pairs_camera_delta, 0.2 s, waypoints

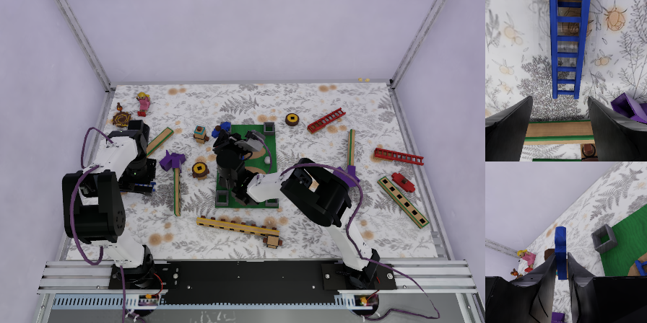R -56 -93 989, 5 -86 50, 69 40 61, 11. L -302 77 1004, -24 51 83, -1 -85 52, 62. Camera 944, -1 -51 -86

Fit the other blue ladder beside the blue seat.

R: position x=+0 y=+0 z=+0 rotation rx=+0.2 ry=+0.0 rz=+0.6 grip=-11 | L: position x=-4 y=+2 z=+15 rotation rx=+0.6 ry=+0.7 rz=+0.4 grip=+1
